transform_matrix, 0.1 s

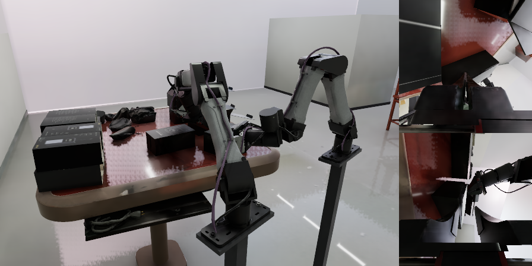R 278 37 94, 94 30 -15, 15 5 99, 40. L 406 19 69, -1 -48 -87, 14 -87 48, 0. Camera -371 769 469, 70 -62 -36, -67 -74 -1
right matrix: -0.306 0.146 0.941 0.278 0.952 0.052 0.302 0.037 -0.005 0.988 -0.155 0.094; gripper: 0.040
left matrix: 0.991 0.136 -0.009 0.406 0.115 -0.867 -0.485 0.019 -0.074 0.479 -0.875 0.069; gripper: 0.000

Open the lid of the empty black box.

right matrix: -0.308 0.142 0.941 0.278 0.951 0.041 0.305 0.039 0.005 0.989 -0.148 0.099
left matrix: 0.991 0.131 -0.005 0.408 0.112 -0.867 -0.486 0.018 -0.068 0.481 -0.874 0.069
